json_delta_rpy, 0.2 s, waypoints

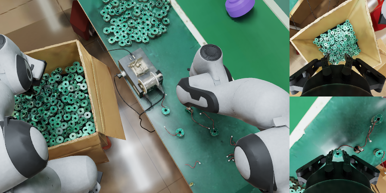R 490 -65 62, 0 0 -100, -100 0 0, 32. L 318 555 155, 0 0 -100, -100 -4 0, 55. Camera 31 42 1192, 31 8 -95, 24 -97 0

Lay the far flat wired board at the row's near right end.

{"right": {"position": {"x": -38.3, "y": -2.8, "z": 16.3}, "rotation": {"roll": 0.0, "pitch": 0.0, "yaw": 0.2}, "grip": 0.00}, "left": {"position": {"x": 0.0, "y": 0.1, "z": 0.1}, "grip": 0.65}}
